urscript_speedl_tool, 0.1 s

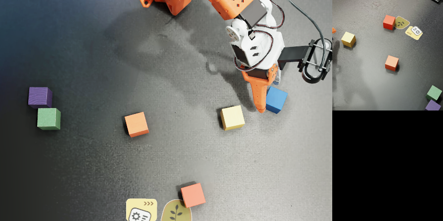R 149 673 184, 35 87 -35, 47 16 87, 47. Camera 707, -2 98 21, 100 2 0

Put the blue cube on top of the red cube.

speedl(in_tool([-0.006, -0.015, 0.029, 0.00, 0.00, 0.00]), a=5)
rq_move(150)
